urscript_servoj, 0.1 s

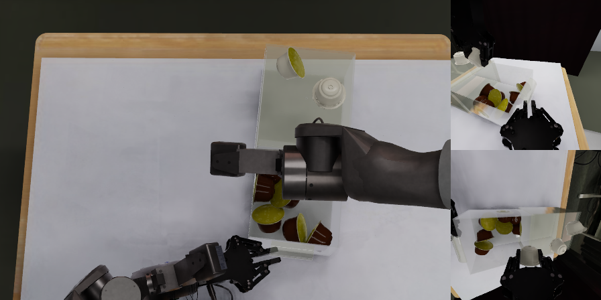R joints 93 27 -128 -104 66 56 -8, 415 -124 155, 35 -7 -93, 93 -6 36, 39. L joints 3 26 49 -79 -7 -18 -26, 266 -73 74, 26 -93 -26, -96 -27 0, 9. Camera 98 4 1235, 29 0 -96, 0 -100 0
servoj([1.6153, 0.4739, -2.2322, -1.8110, 1.1578, 0.9861, -0.1463]) # right
rq_move(112) # right
servoj([0.0479, 0.4463, 0.8630, -1.3802, -0.1222, -0.3205, -0.4609]) # left
rq_move(222) # left

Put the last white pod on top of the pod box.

servoj([1.7066, 0.3004, -2.3103, -1.5126, 1.0604, 0.8274, 0.2463]) # right
rq_move(255) # right
rq_move(255) # left
